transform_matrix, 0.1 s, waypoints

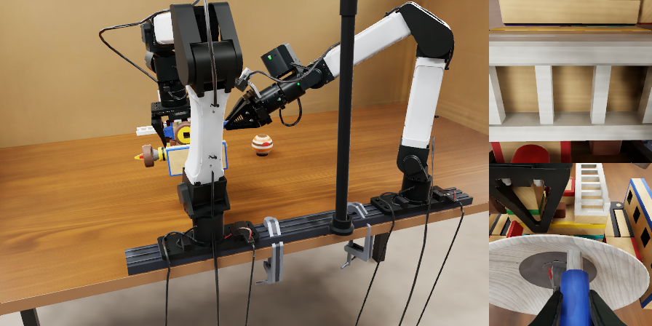R 216 137 188, 11 87 -48, 99 -13 -1, 17. L 197 261 168, -1 -8 -100, -14 -99 8, 63. Camera -722 420 517, 87 -30 -40, -33 -95 -1
right matrix: 0.073 0.992 0.107 0.216 0.470 -0.129 0.873 0.137 0.880 -0.013 -0.475 0.188; gripper: 0.017
left matrix: 0.990 -0.144 -0.007 0.197 -0.144 -0.987 -0.076 0.261 0.004 0.076 -0.997 0.168; gripper: 0.063

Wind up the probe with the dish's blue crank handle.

right matrix: 0.095 0.994 0.055 0.166 0.493 -0.094 0.865 0.144 0.865 -0.055 -0.499 0.178; gripper: 0.000
left matrix: 0.991 -0.126 0.032 0.205 -0.124 -0.990 -0.070 0.260 0.040 0.065 -0.997 0.172; gripper: 0.023
